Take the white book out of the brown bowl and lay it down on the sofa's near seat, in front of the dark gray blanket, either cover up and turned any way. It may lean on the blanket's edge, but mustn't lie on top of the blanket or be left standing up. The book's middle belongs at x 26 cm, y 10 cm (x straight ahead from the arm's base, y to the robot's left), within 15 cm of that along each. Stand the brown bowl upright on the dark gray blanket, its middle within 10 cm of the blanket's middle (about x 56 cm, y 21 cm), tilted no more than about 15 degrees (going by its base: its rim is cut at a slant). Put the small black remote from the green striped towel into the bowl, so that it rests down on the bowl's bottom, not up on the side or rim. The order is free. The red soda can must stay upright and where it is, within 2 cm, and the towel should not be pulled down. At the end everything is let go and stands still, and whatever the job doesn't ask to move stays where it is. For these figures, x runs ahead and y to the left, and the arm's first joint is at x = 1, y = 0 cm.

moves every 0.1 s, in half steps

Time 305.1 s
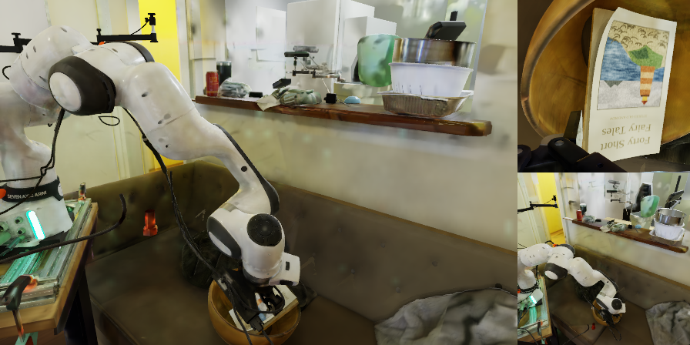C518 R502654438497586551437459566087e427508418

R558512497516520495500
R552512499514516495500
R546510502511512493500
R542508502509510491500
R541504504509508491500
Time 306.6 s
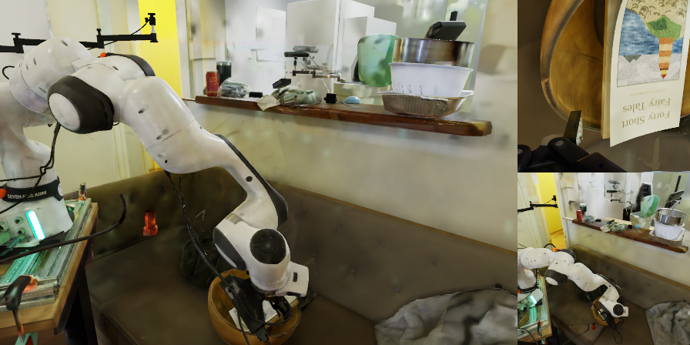C518 R509656438504582557441456568087e428515416

R496498500
R496498500
R496498500
R496498500
R496498500
R496498500
R496522518496500500500
R495546537
R495570551492502501500
R498568542492504499500
R502578542492504499500
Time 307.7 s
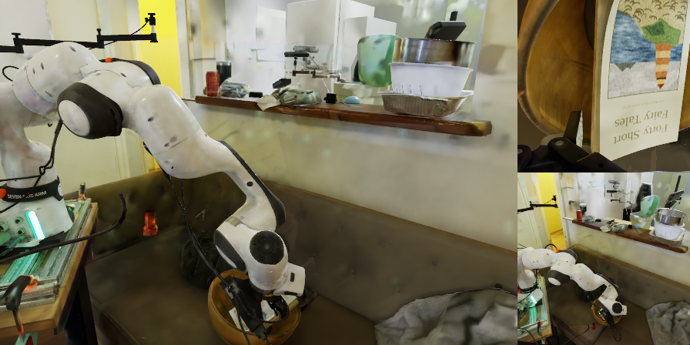C518 R507662445503583556440457567087e429518419

R506580542492506499500
R510584541492506499500
R516586541494506499500
R521582536494508499500
R525574528496508498500
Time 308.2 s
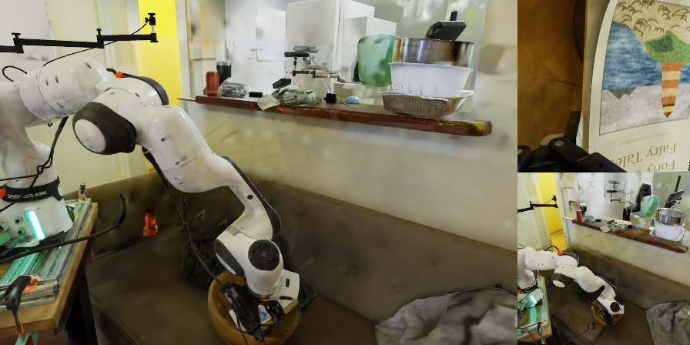C518 R505675454502584554439458568087e432527424

R525554514496508498500
R525546508496508498500
R523540506496508498500
R523538506496508498500
R521538506496508498500
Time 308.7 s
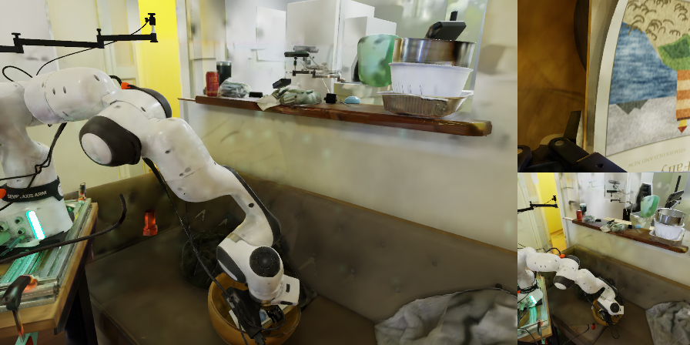C518 R506680457502584554440458568087e432533426

R519534506496508498500
R517532506500504504500
R513528509507502509500
R509526513511498513500
R505526512511496515500
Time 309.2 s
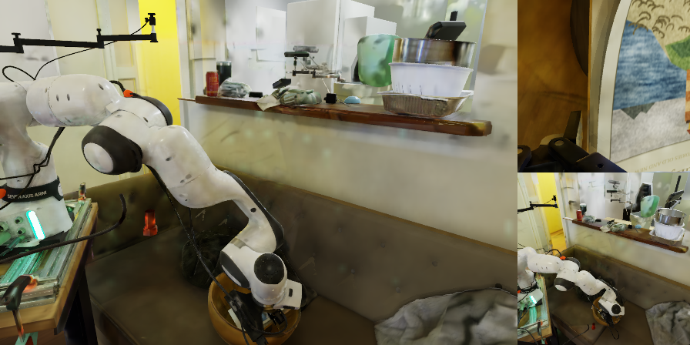C518 R507683459500581558440453565087e432538427

R505526506505496512500
R504526502501498508500
R502524500497500506500
R500522498495500507500
R500518496495500507500
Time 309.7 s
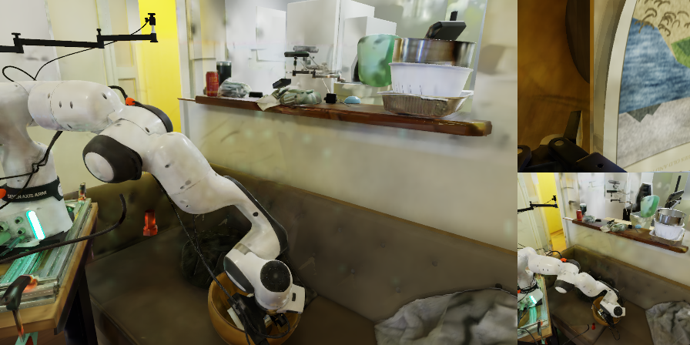C518 R507684461497580560441450563087e431543428

R501514494496500504500
R503510492
R503504492
R501502494
hold
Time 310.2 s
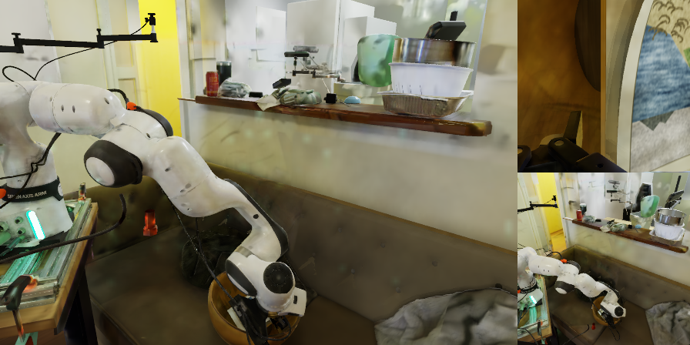C518 R508686460495581559442450564087e431545429

hold
R498496502
R498496502
R498496502
R498496502
R498496502
R498496502
R498496502
R495498507502496502500
R491500511507492505500
R489498511507492505500
R495500509506492503500
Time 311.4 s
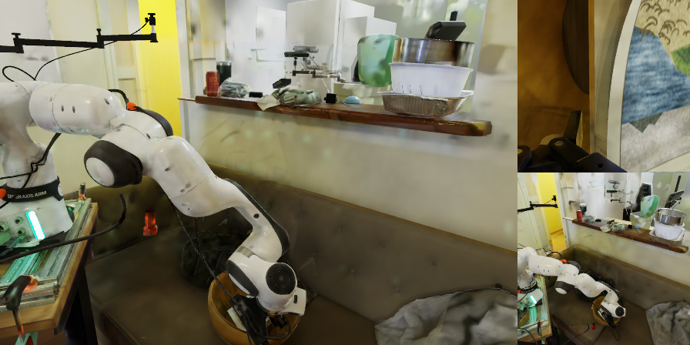C518 R506685461492579561441447561087e431546429

R494496505502494502500
R490492503500496504500
R482480502496494504500
R474464500495494507500
R467442493493492509488
